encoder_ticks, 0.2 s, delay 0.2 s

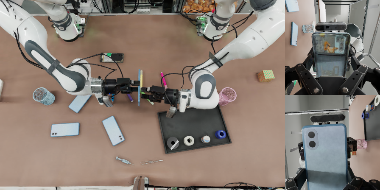R joints -15 43 52 -107 91 131 -55, 538 4 287, -1 100 0, 0 0 -100, 77. L joints 15 51 -52 -96 -73 129 45, 572 12 291, -13 -99 1, 1 1 100, 84. Camera 861 30 1063, -34 -1 -94, -1 100 -1
1874,2542,2639,834,3082,3541,1419,77,2218,2634,1452,956,1214,3519,2560,84

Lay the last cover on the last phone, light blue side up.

1813,2411,2657,716,3061,3575,1364,51,2297,2587,1456,888,1227,3471,2566,85
